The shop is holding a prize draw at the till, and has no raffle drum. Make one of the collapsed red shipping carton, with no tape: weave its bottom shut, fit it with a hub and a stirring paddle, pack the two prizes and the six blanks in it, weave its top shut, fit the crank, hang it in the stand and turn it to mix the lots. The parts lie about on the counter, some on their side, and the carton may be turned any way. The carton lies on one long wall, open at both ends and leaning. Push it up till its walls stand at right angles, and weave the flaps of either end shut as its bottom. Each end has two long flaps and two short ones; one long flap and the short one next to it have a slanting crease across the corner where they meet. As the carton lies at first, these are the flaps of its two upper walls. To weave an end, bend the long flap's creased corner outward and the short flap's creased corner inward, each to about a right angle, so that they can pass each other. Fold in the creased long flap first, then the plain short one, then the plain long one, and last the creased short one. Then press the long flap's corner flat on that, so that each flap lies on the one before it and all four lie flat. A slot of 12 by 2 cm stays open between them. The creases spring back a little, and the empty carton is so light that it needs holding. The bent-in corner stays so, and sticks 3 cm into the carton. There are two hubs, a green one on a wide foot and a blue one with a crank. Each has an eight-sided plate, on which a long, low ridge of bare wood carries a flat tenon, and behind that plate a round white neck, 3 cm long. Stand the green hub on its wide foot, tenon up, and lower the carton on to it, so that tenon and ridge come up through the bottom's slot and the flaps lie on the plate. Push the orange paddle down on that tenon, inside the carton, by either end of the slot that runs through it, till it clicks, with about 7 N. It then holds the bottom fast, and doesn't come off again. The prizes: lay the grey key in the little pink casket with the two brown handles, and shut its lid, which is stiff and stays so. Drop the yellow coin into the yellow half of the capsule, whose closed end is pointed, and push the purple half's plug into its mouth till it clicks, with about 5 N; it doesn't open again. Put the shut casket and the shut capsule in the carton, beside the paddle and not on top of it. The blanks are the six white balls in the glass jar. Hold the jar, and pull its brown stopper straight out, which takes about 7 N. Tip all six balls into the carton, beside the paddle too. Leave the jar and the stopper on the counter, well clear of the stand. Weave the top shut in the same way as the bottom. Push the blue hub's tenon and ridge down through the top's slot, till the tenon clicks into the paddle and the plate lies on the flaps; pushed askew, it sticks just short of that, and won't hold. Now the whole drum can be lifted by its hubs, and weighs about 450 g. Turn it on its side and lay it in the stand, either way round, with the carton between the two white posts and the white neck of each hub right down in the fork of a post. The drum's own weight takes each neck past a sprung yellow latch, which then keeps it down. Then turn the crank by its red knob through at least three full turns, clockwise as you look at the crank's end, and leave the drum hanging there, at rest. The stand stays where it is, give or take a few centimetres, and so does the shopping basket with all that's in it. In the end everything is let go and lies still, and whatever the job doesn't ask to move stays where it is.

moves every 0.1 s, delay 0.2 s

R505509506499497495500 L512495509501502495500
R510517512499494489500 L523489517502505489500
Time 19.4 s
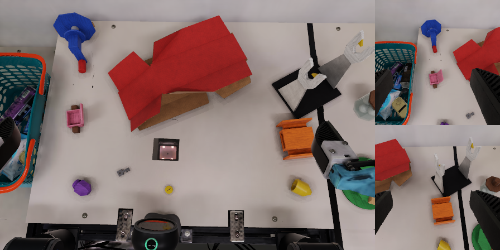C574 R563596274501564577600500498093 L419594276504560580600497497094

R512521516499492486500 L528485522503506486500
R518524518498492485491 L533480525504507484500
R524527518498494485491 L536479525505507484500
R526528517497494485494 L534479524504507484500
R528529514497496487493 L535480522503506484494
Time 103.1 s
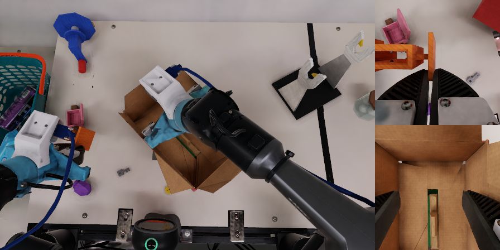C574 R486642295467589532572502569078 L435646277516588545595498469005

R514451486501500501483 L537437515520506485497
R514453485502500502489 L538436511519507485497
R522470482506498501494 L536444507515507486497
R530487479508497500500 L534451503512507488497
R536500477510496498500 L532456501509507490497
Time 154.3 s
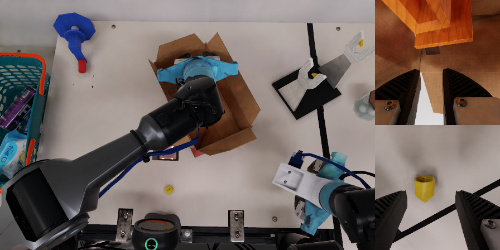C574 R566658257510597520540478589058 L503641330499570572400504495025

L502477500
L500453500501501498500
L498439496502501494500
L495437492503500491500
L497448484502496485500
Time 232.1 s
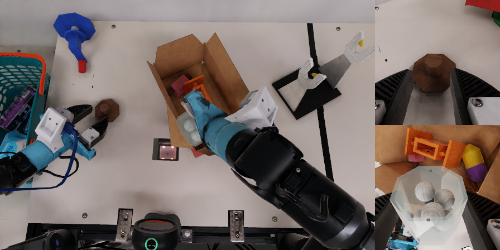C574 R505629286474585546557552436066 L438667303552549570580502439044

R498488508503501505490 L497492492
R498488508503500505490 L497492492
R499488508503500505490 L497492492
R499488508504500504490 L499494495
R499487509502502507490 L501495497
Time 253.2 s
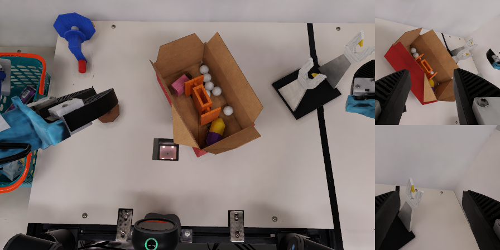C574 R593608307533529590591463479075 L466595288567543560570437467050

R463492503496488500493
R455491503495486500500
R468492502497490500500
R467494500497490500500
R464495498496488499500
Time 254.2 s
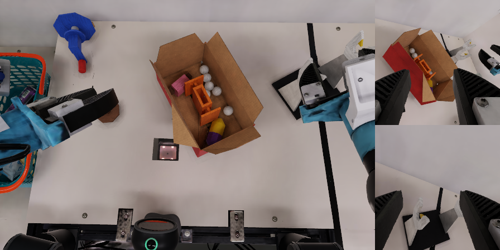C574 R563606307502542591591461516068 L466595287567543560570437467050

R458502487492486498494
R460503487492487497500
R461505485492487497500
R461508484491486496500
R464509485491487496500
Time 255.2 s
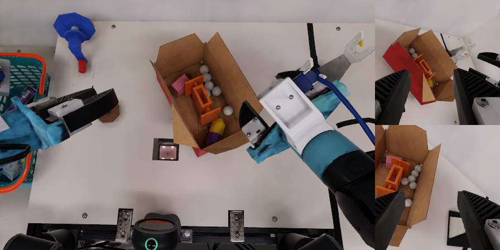C574 R531611294474562574573463557063 L466595287567543560570437467050

R473511479492489493500
R482508486495493495500
R485506488496494495500
R486506489496495495500
R487505489496495495500
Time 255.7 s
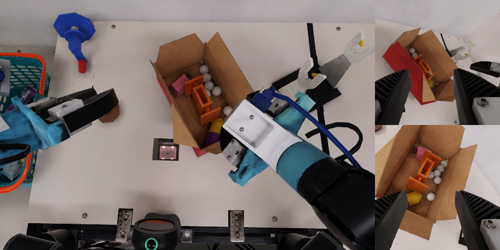C574 R521616285469572563560464571057 L466595287567543560570437467050

R489505491497496496500
R490504493498496497500
R491503494498497497500
R491503495498497497500
R492503495498497497500
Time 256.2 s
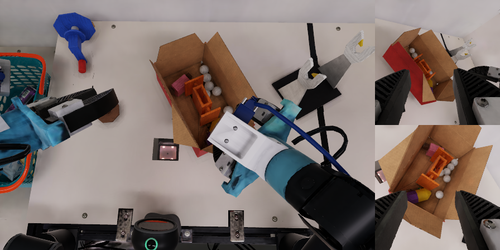C574 R517617281469575558554464576057 L466595287567543560570437467050

R492503495498497498500
R493502496498498498500
R495501498
R496500499
R497500500
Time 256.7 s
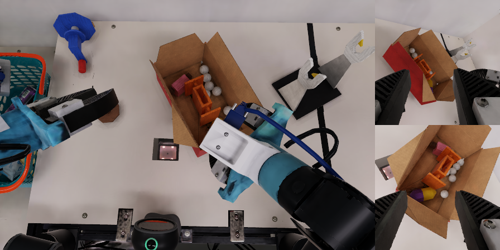C574 R515619279470578555551464578057 L466595287567543560570437467050

R496500501
R496500501
R497500501
hold
hold
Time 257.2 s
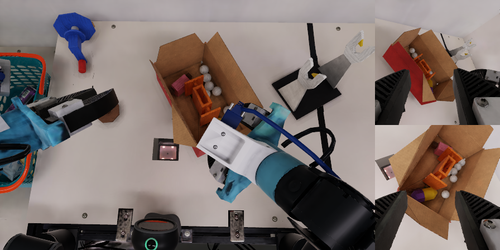C574 R514619279470578555550464579057 L466595287567543560570437467050

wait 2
R503509488502493496500
R506517476505487491500
R506526475505485490500
R506529480505486490500
R500531494504491494500
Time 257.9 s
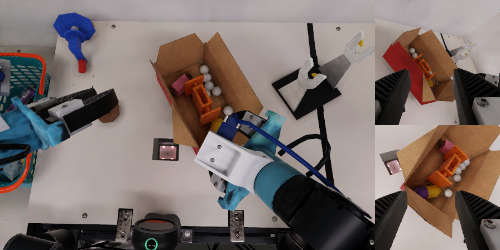C574 R514622275470579554542460582057 L466595287567543560570437467050

R495531505503495498500
R494520508500503505500
R497511507497511509500
R500505505494516512493
R502503504493518513493
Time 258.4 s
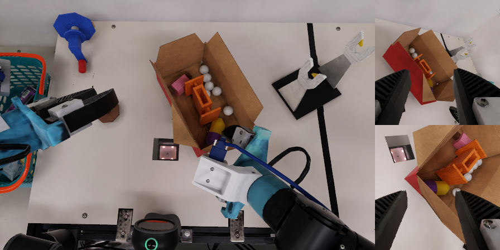C574 R514632273470579553534456583057 L466595287567543560570437467050

R503504504492519513494
R502504502491519514500
R501504502491519514500
R501504502492519514500
R501503502492519514494
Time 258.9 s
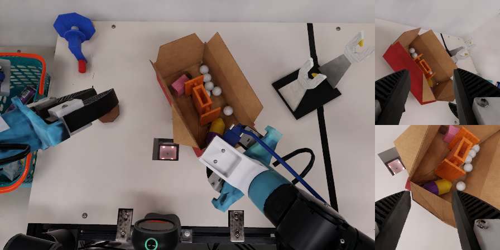C574 R515633275470578554560471575049 L466595287567543560570437467050

R501503503492519514494
R501503503492519514494
R501503503492519514500
R502503503492519514500
R502503503492519514500
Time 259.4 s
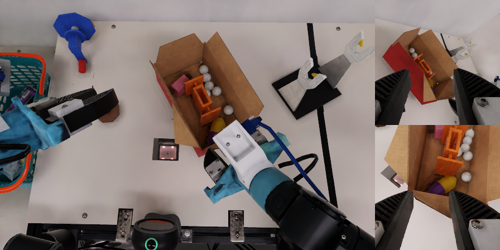C574 R515633275470578554581491558042 L466595287567543560570437467050

R502503503492519514495
R502503503492519514495
R502503503492519514494
R501503503491519514500
R501503502491519514500
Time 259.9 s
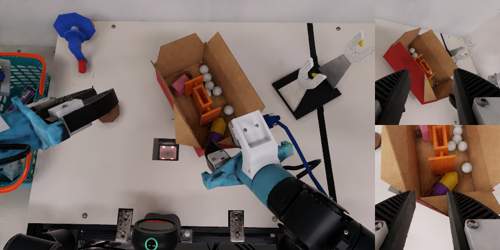C574 R516633277470578555593512535036 L466595287567543560570437467050

R501503502491519514500
R501502503492519514495
R501502503492519514495
R504491496495510508511
R507481489499501502513
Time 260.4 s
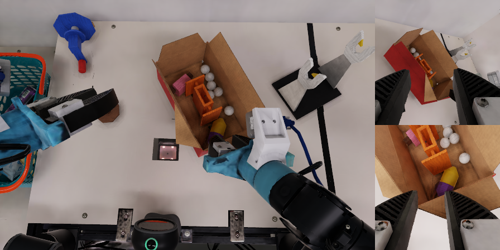C574 R517633278470579554595531507030 L466595287567543560570437467050

R503473488502493496500
R499469489504489492496
R485473499506485490485
R477480509508482488486
R469488518508482487484
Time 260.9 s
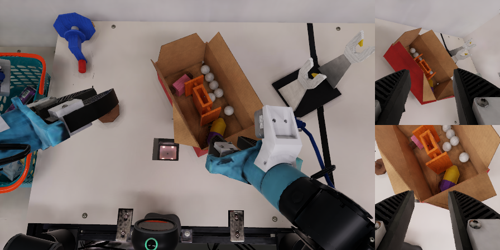C574 R517624275469579554595532507037 L466595287567543560570437467050

R465493521507483487490
R473495517505487491494
R473495518505490493491
R470496520505491494492
R465497522505491495500
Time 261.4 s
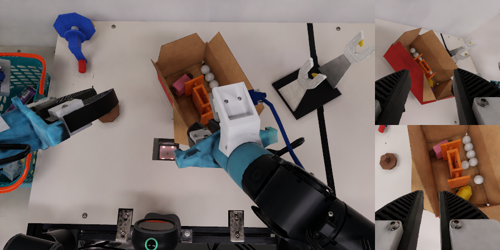C574 R505620282470579554594516529015 L466595287567543560570437467050

R463498524505490495500
R462498524504491496500
R465497522504492496500
R475497515503494498500
R480500512503495499492
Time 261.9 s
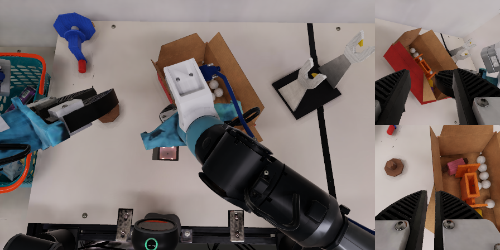C574 R491620292471579554592508539009 L466595287567543560570437467050

R483502512502497499492
R483503512502498500500
R485502510
R487501508
R489500507
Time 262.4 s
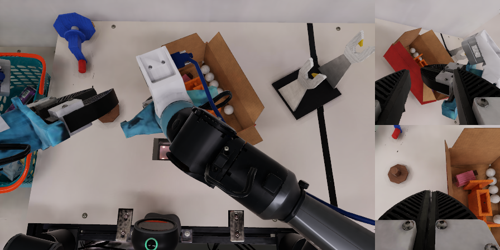C574 R484622297471579553590505542000 L466595287567543560570437467050

R490499507
R490499506
R490499506
R491499506
R494498504
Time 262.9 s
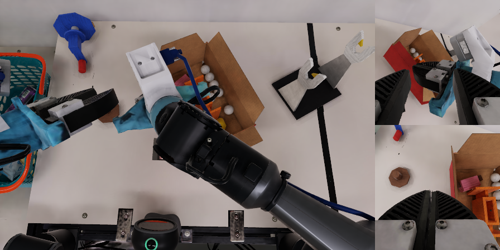C574 R480623299471579554590504543000 L466595287567543560570437467050

R496497503
R498496502
R498496502
R498497501
R498497501
R499497501
R500498501
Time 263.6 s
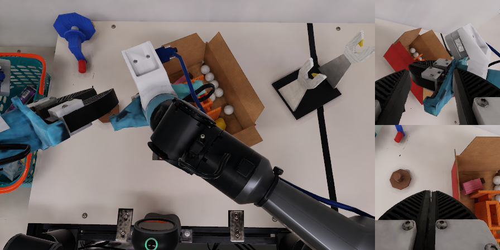C574 R478623300470579554590504543000 L466595287567543560570437467050

hold
hold
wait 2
R500514500
R499529501501499500500
R505532505
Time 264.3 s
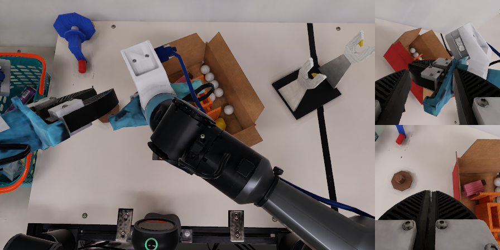C574 R478623300469578554590505544000 L466595287567543560570437467050

R511526509
R521509515
R530497519
R535500520
R536508520
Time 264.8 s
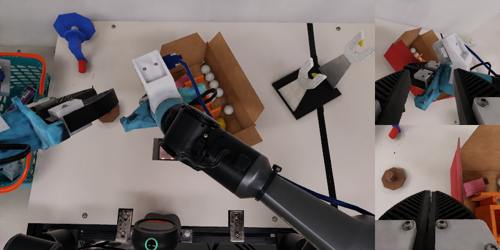C574 R481632304468577555589504545000 L466595287567543560570437467050

R530518517500501499500
R525525514
R518528510
R513530507
R510503508
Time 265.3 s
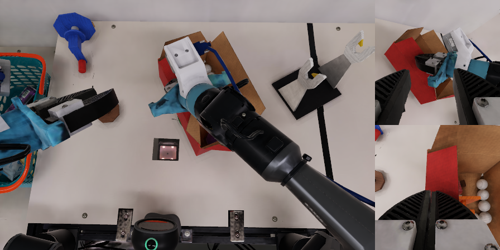C574 R492635311468576556589504545000 L466595287567543560570437467050

R510477511497501498500
R508462520497501498500
R503456527
R499469533
R497483535497500499500
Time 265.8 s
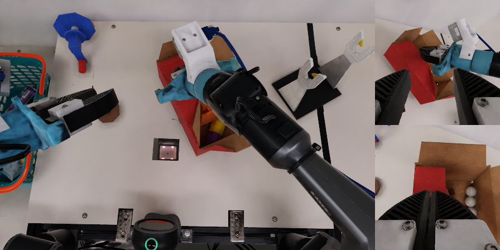C574 R495628317468576557589504545000 L466595287567543560570437467050

R496493533497500499500
R493500535497500499500
R490503537
R490505534
R491517528
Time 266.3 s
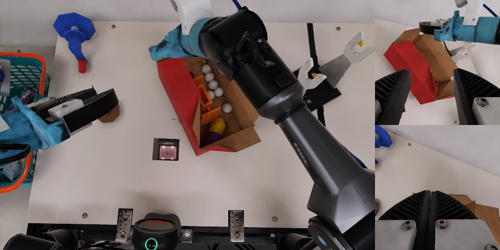C574 R493619333469575558589503545000 L466595287567543560570437467050

R492527523
R497533510
R500532500
R508521484
R514509471
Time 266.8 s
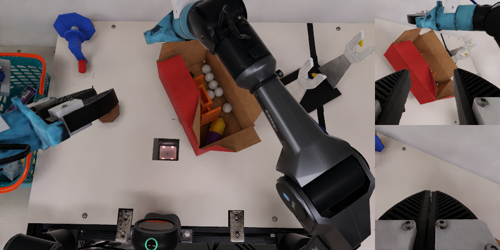C574 R490628342470577556589503545000 L466595287567543560570437467050

R517501465
R517502464
R515512469
R512520473
R507527481
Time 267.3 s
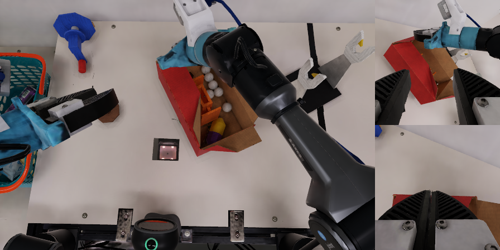C574 R496632331469577556589503545000 L466595287567543560570437467050

R505534485
R511509487496500498500
R518479488496501498500
R529461489497501498500
R537454492
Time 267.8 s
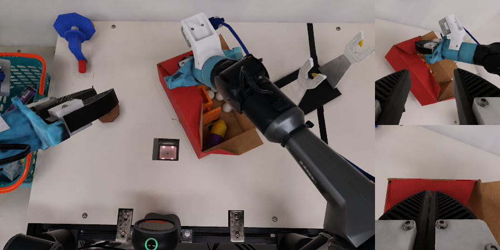C574 R499637325469576557589503545000 L466595287567543560570437467050

R537467495
R530482496
R522493496
R517497496
R514498496
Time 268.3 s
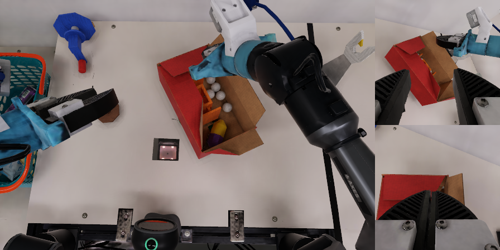C574 R512623324470576557590502544000 L466595287567543560570437467050

R512500495
R511501495
R510502495
R510502495
R509502495
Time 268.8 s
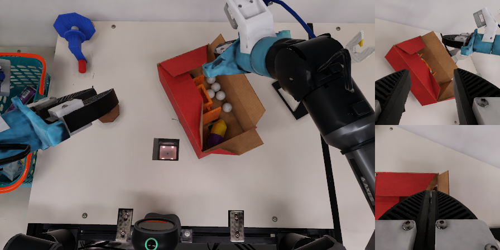C574 R517621324470576558590502544000 L466595287567543560570437467050

R506502495
R503502495
R501503495
R501503496
R501502497
